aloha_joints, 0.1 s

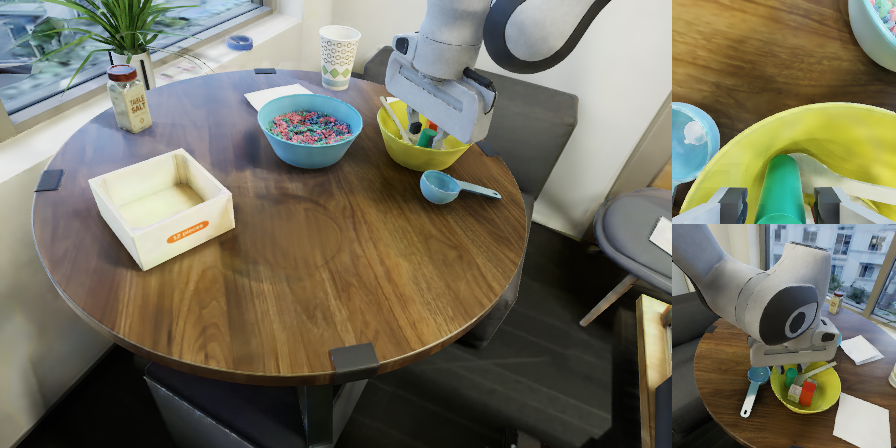R joints -41 35 32 -120 -32 146 -5, 567 -86 68, 0 0 -100, 89 -45 -1, 38. Camera 404 527 410, 33 -66 -67, -85 -51 9
[-0.724, 0.613, 0.551, -2.089, -0.562, 2.549, -0.090, 0.48]

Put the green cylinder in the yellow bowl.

[-0.733, 0.594, 0.564, -2.096, -0.550, 2.539, -0.096, 0.50]
